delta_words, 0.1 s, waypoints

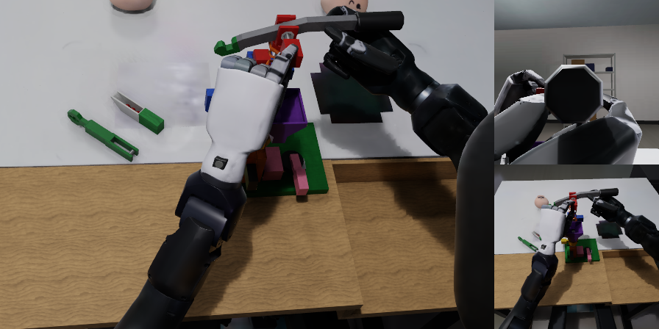R 168 496 543, -90 -42 -14, -16 1 99, 9, tips -4 100 166, -3 130 182, -16 93 120, -33 96 122, -55 97 120. L 121 504 484, 51 4 86, -1 -100 5, 18, tips 0 113 157, 0 155 167, 8 104 106, 27 105 107, 46 109 110. Camera 849, 11 83 54, 99 -13 0

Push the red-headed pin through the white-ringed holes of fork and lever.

R down 1 away 1 tipaway 1 close 9t500499501i500500500 L down 1 away 4 tipnear 1 ccw 1 close 18t500500500i500500500
